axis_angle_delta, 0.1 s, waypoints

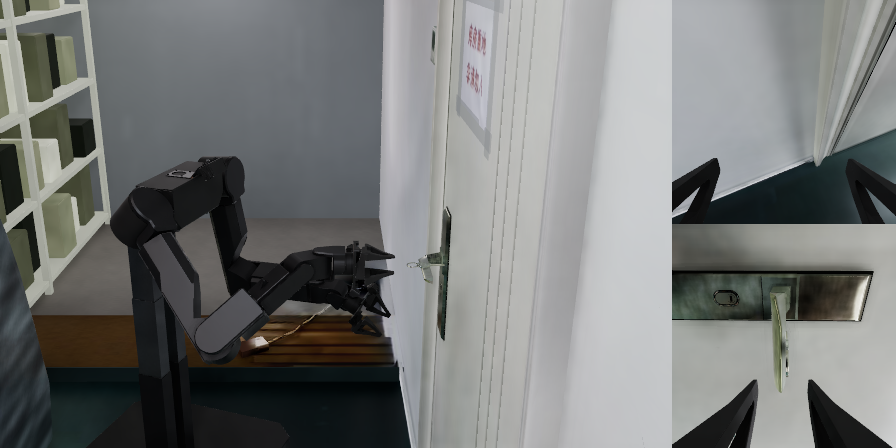R 711 -50 1043, 94 34 -1, 1 1 100, 39. L 602 284 697, 84 10 -53, 1 -99 -16, 99. Camera 1153 -1666 1759, -32 88 -34, 94 34 0

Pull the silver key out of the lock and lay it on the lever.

right position: -1.7 -1.1 0.5; rotation: 0.74 -0.67 0.01 0.8; gripper: 4.1
left position: 0.2 0.1 0.2
